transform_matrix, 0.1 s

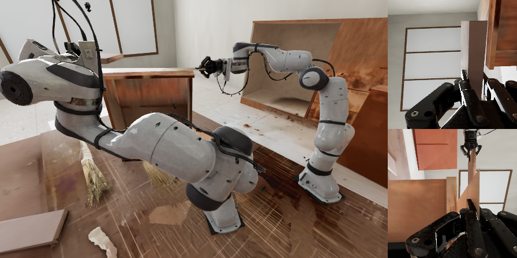R 459 304 624, -37 93 2, 0 -2 100, 3. L 216 799 722, 99 -12 0, 0 0 -100, 21. Camera -522 578 823, 83 -21 -51, -25 -97 0
right matrix: -0.929 0.000 -0.369 0.459 -0.369 -0.022 0.929 0.304 -0.009 1.000 0.020 0.624; gripper: 0.003
left matrix: -0.119 -0.004 0.993 0.216 -0.993 0.001 -0.119 0.799 0.000 -1.000 -0.004 0.722; gripper: 0.021

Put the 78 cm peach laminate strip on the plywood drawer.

right matrix: -0.930 -0.001 -0.368 0.458 -0.368 -0.027 0.929 0.303 -0.011 1.000 0.025 0.617; gripper: 0.000
left matrix: -0.119 -0.005 0.993 0.216 -0.993 0.001 -0.119 0.799 0.000 -1.000 -0.005 0.722; gripper: 0.000
